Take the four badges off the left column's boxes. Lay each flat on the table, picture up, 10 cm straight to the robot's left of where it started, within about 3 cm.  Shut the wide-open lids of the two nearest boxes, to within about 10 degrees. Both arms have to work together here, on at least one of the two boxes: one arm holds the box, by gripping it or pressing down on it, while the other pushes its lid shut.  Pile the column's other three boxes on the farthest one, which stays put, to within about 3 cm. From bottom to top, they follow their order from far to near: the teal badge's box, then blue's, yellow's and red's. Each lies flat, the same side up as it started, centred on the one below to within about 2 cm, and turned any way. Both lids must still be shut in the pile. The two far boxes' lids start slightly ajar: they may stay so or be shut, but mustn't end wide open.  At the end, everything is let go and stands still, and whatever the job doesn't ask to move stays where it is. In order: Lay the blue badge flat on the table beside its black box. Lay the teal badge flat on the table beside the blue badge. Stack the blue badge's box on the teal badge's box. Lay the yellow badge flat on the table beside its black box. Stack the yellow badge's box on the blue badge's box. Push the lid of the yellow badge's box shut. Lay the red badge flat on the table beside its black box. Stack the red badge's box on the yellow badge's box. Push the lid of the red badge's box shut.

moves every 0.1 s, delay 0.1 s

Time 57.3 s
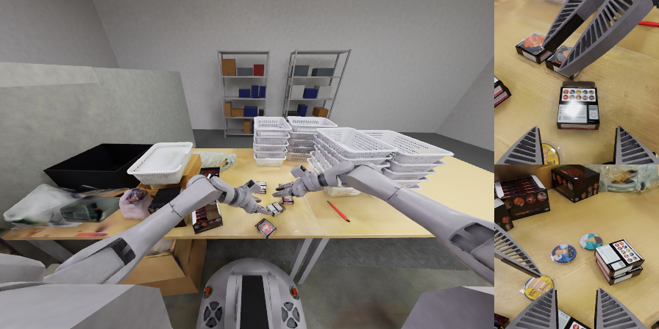C533 R538638387435566538551501586041e611579273 L525648371561570537552500414081e412584285 E500533

R514492506502501500494 L510500508
R511494504501501500494 L508500505
R509495503500501500494 L506500505
R508496503500501500494 L505500505501501500500e502495508
R508495504501501500494 L505500505e502495508
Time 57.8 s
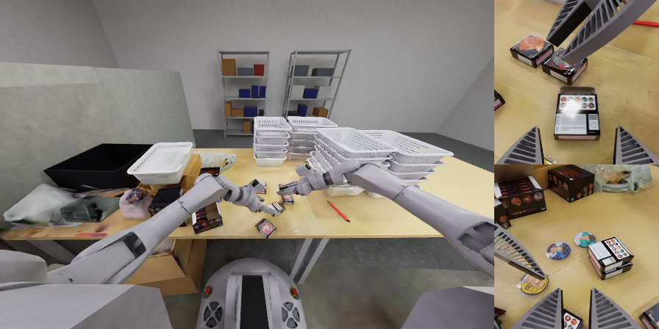C533 R543636388435565539552501586028e613578272 L529649373561570536551500414081e415584288 E500533

R507494504501500500494 L503500505
R507496503500500500494 L504500504500501501500
R507495504501501500494 L505500503
R505496504501501500494 L504499503
R504497503501500500494 L502500501
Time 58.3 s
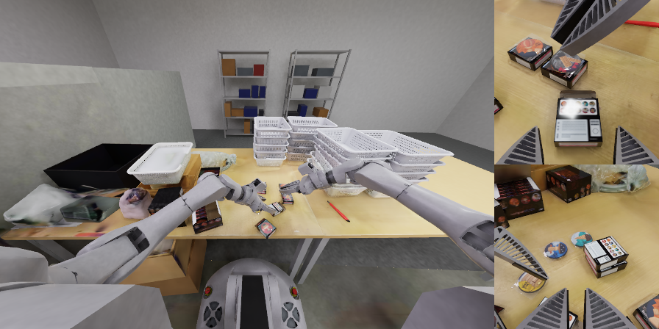C533 R545635389435565539552501585016e613577272 L531650375562570536550500413081e416583291 E500533

R502498502500500500495
R502498502500500499495
R502499502501500499495
R502500501501500500495
R502500501
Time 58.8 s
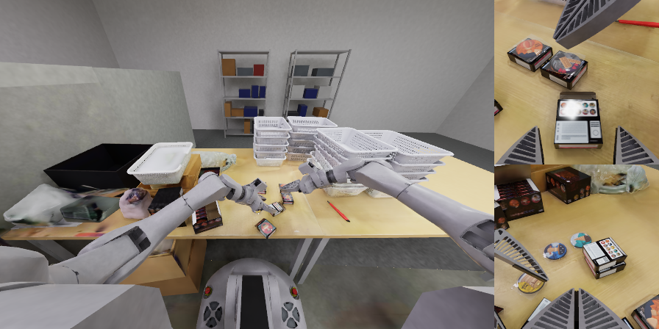C533 R545634389434565539552501586000e613577272 L531650375561570536550501413081e417582291 E500533

R503500501
R502499502
R502499502500501499507
R502499502
R502499502
R502498502
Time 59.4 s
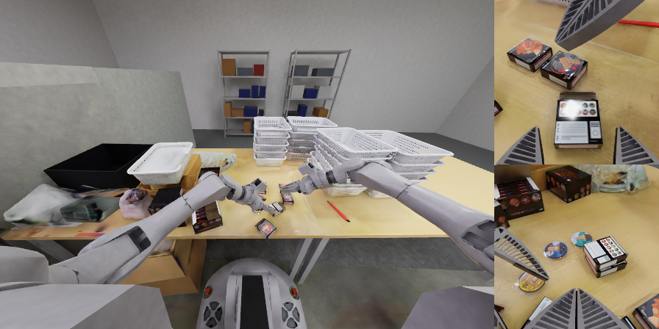C533 R545635388435565539552501586000e613577272 L531650375561570536550501413081e417582291 E500533

R502498502
R503498503
R503499503
R503499502
R502498502
R502498502
R503498502 L503503502
R503499503 L507507504
R503499503 L514511508
R502498502 L519513511
R502498502 L519512512
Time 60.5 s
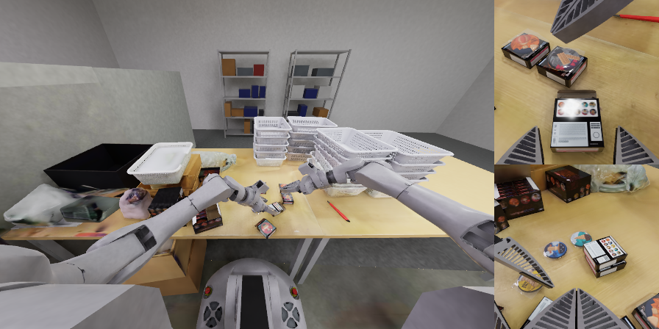C533 R545635388435565539552501586000e613577272 L534655376561571535550500413081e420583293 E500533

R502498502 L517511511
R502498503 L514509510
R502498503 L512507508
R502498502 L508503506
R502499502 L506501505
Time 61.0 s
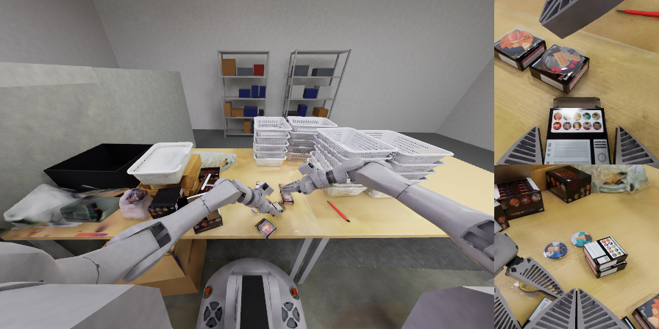C533 R545634388435565539552501586000e613577272 L541661380561571535550500413081e427583296 E500533

R502499502 L504500504501500499495
R503499503 L502498503501500499495
R503499503 L501498502501500500494
R502498502 L501498501500500500494
R501498502 L501498501500500500494
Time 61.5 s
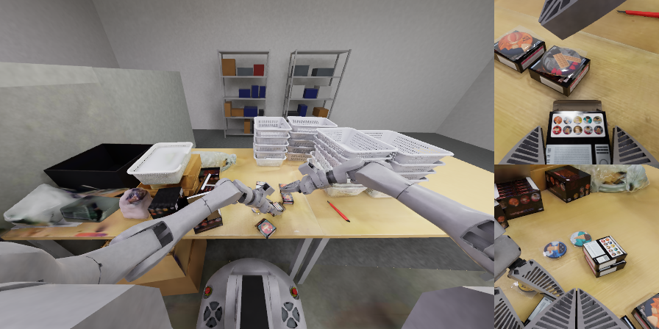C533 R545635389435565539552501585000e613577272 L542661381561571535550501413071e428583297 E500533

R501498502 L501499501500500499494
R502498502 L500500500500500499494
R502498502 L501499500500500499494
R502498502 L501499500500500500495
R502498502 L501499500500500500507
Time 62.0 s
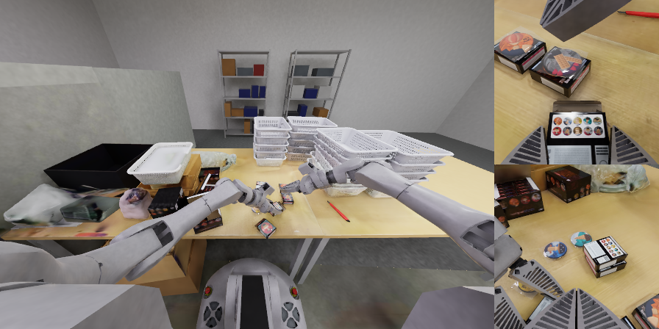C533 R545634389435565539552501586000e613577272 L542661381561571535550501413069e428583297 E500533

R502499502 L501493500
L501486500
R502503502501498500500 L500473503502503496500
R502505503502496500500 L498464505504505493500
R499504503502497500500 L497471506504504494500
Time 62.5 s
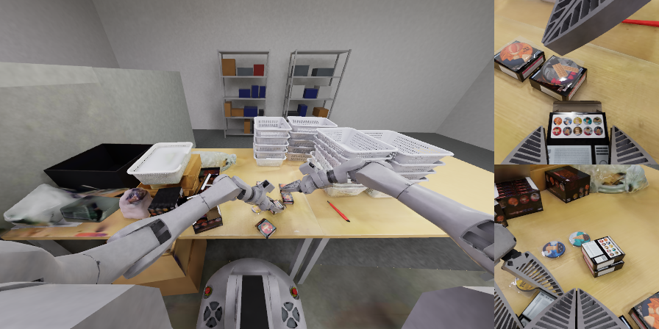C533 R547635389435565539551500586000e613577273 L542655381564569534547500412069e426582297 E500533

R499508505503494500500 L491478512503505494500
R501514506504490499500 L485480519503506493500
R501509508504492500500 L483484522503504494500
R500510510505490500500 L488489515502501497500
R501515509505488500500 L492491511
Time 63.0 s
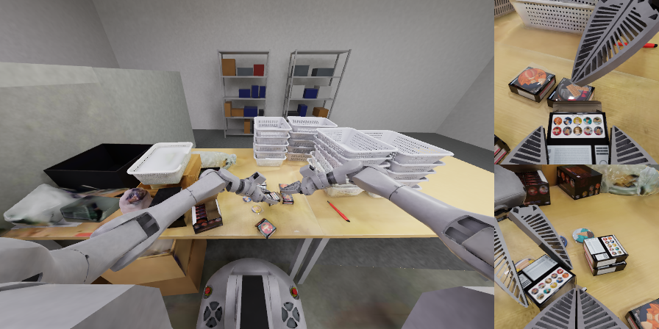C533 R548642392430564533538494592000e608579279 L536646387573561532540500408069e419577298 E500533

R500511511506490500500 L495492508
R499508510505492500500 L498494506
R498508507503492500500 L500495503
R498505506503494500500 L501496501
R498503506503495500500e489494517 L501496501
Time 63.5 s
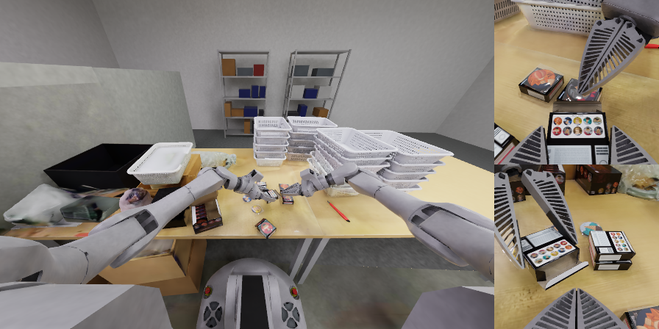C533 R549647395426562527525488596000e600579288 L534645389572561532540500408069e418576299 E500533

R499505502502495500500 L502496501
R500497507503497500500 L502496501
R497500504502497500500 L502496501
R498504501501496500500 L502496501
R498504502501496500500 L501496501
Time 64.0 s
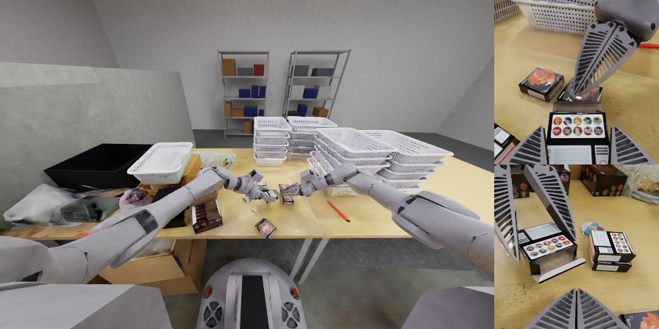C533 R550649396425561525520485597000e594577295 L534645389573561532540500408069e418576299 E500533

R497501503502497500500e484492516 L501497501
R496498502e496496505
R500495505
R501497502
hold
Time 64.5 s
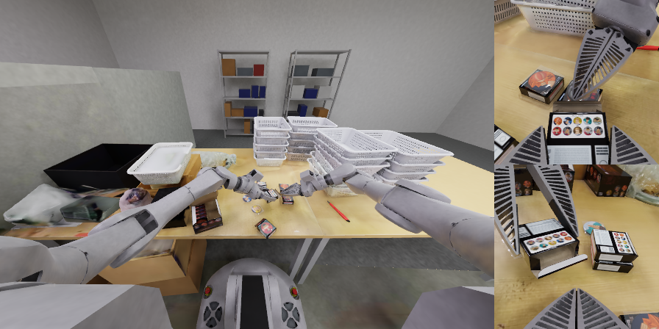C533 R550650397424561524517484597000e588575301 L534644389573561532540500408069e418576299 E500533

hold
hold
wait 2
R492502496
R485503494
R488500490
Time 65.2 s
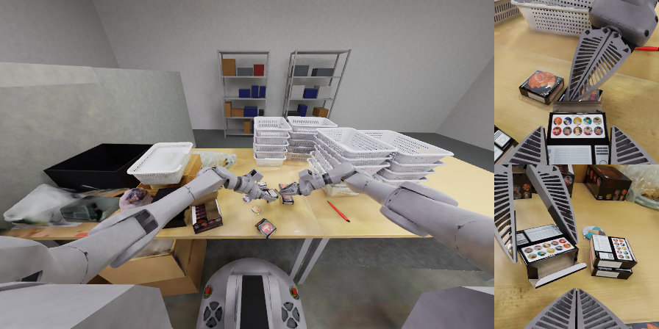C533 R547649397424560524517483597000e591575298 L535644389573560532540500408069e418576299 E500533

R491492492
R494489494
R494490495
R496494497
R497497498e508494498
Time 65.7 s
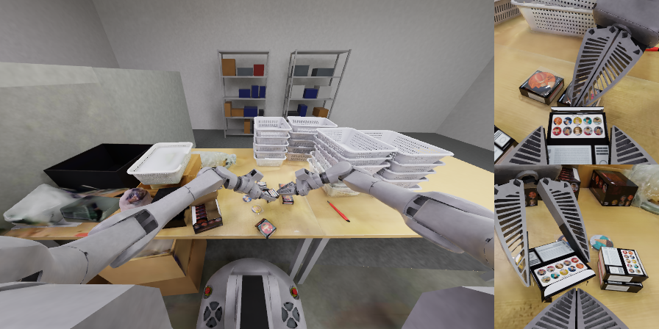C533 R542646394424561523516483597000e600576291 L535644389573560532540500408069e418576299 E500533

R497498499e507494500
R499496501
R498497501
hold
hold
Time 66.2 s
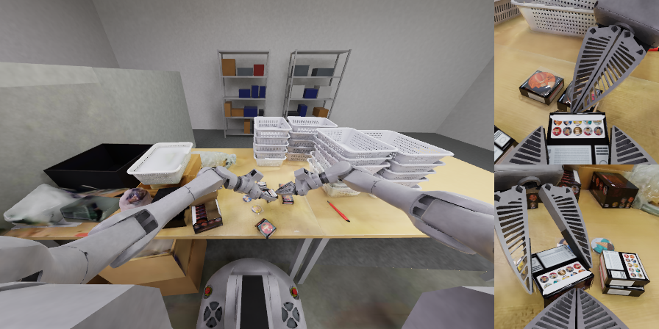C533 R540645393424561523517483597000e603575290 L535644389573560532540500408069e418576299 E500533

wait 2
R505497499
R511493498
R521487495499500499500 L498501506
R528480494498501499500 L496501511
R523483498 L497501509
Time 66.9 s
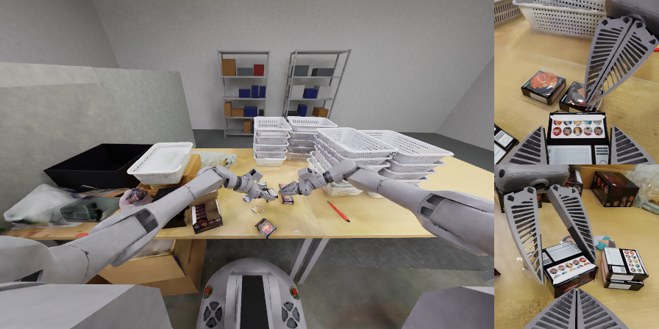C533 R545642391424561522516485598000e607573287 L534644391573560532540500408069e419576300 E500533

R509493486499503499500 L496501515499497501500
R498499472497505499500 L494502522499493502500
R499506467496505498500 L493503523499492503500
R497509468496504498540 L493503523498491503500
R492510467496504498540 L491503527497488504500
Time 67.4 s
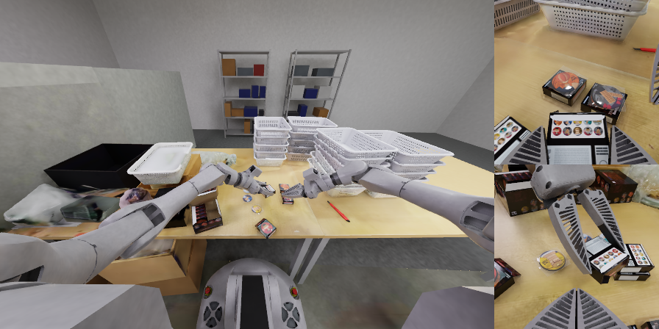C533 R547640381427563525523489597008e618568276 L532644400569562538548500412069e423574303 E500533

R490511468496504498540 L491503526497488504500
R490510468496504498534 L493502523497489503500
R489510467496505498523 L493502524497489503500
R492508473496504499508 L496502518497492503500
R492509473496503499500 L496502517498492503500
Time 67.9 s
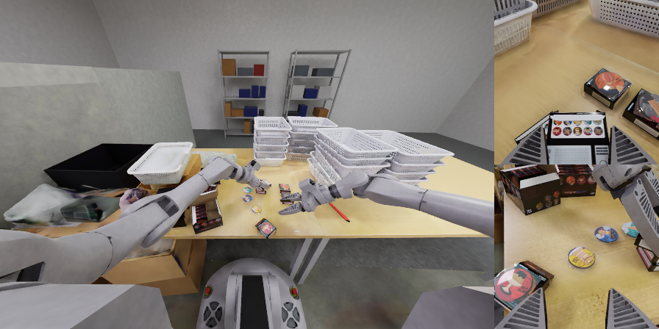C533 R541644366430567526530495595068e625563265 L528645414557567548565500424069e430572307 E500533

R489509472497504498500 L493502521498491503500
R493506480498502499500 L496503512498495502500
R495506480497502499500 L498506508499497501500
R492507478497503499500e503499488 L495512509
R491508475498502499500e502500487 L497511507
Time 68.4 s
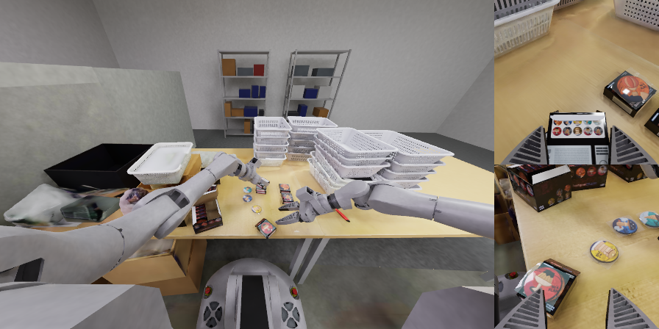C533 R536647355433569527535498594069e628560259 L526647421550570551572500430069e436570310 E500533

R491512473 L499509503
R493509479 L500506500500500501515
R495504486 L499503500500500501515
R496502490 L499502500500500501509
R497502493 L498502500
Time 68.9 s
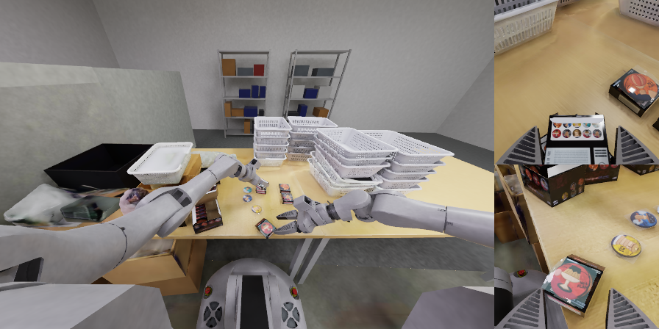C533 R532650345434570526537500593069e629559254 L526649422550570552572500431082e437569311 E500533

R498501496 L496497497
R499500498 L492492493
Re498507497 L488489488500507500500
Re498508496 L486488484500514499500
R499508492 L483487483502516498495
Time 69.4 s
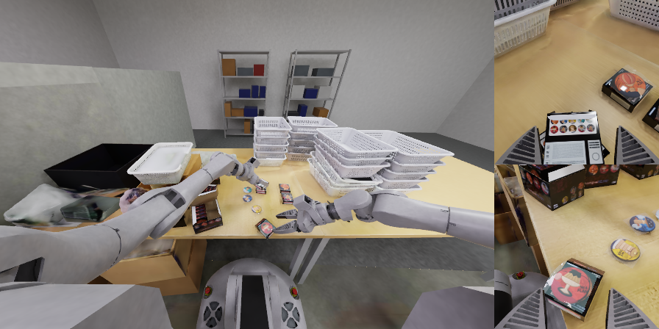C533 R532650345433570527537500593069e629559253 L524644417556569546564499424083e431569310 E500533

R500504497 L483488483503515498495
R501500502 L486495486502511499494
R501499503 L489499488501509500494
R501499502 L492502487501509500494
R501499502 L491503490501507500494
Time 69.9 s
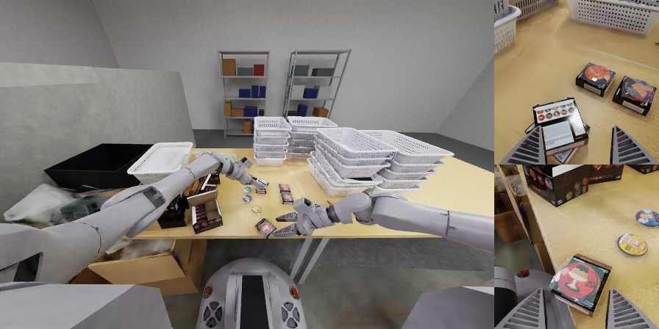C533 R531651344433570526537501593069e628560253 L519641410566566536548499412072e422565308 E500533

R501499502e497508497 L492504492501505500494
R501499502e497510496 L494503495501504500494
R499507493 L495504495500502501494
R500503497 L495505494500500501494
L496505493500500501494
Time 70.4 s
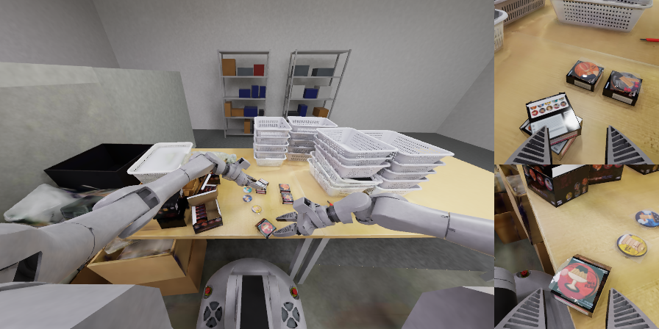C533 R531651344433570526537500593069e628563251 L517640406569564532541501409059e418565307 E500533

R501500502 L495506493499500501494
R501500502e497509497 L496505494499500501494
R501499502e496510496 L496504494499500500494
R499505495 L497504495499500500494
R500503498 L498504496499500500494
